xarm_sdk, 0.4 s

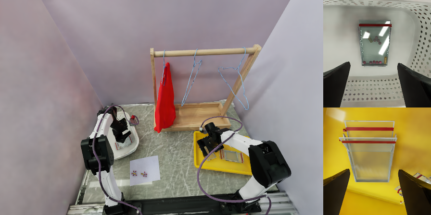R 284 -232 27, 16 6 -98, 32 -95 0, 85. L 403 348 94, 8 -27 -96, -91 -41 4, 80. Camera -53 73 893, 66 -1 -75, -5 -100 -3
right.set_servo_cartesian([284.4, -231.7, 26.7, -180.0, -9.9, 18.8])
right.set_gripper_position(837)
left.set_servo_cartesian([403.1, 347.6, 93.7, 177.6, -16.0, -65.2])
left.set_gripper_position(784)

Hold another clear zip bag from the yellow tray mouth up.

right.set_servo_cartesian([272.8, -233.0, 16.0, -180.0, -5.0, 18.2])
right.set_gripper_position(842)
left.set_servo_cartesian([401.3, 348.2, 125.1, 179.4, -19.4, -66.2])
left.set_gripper_position(788)
